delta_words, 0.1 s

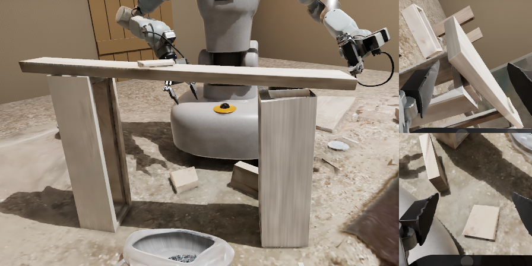R -59 300 985, 37 76 -53, -85 5 -52, 78. L 399 140 789, -56 2 -83, -40 -88 25, 72. Camera 643, -2 40 92, 100 5 0

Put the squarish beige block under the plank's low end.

R right 19 down 21 near 1 tipaway 1 ccw 3 tipleft 1 close 2 L left 7 down 7 tipaway 2 ccw 1 tipleft 4 close 1
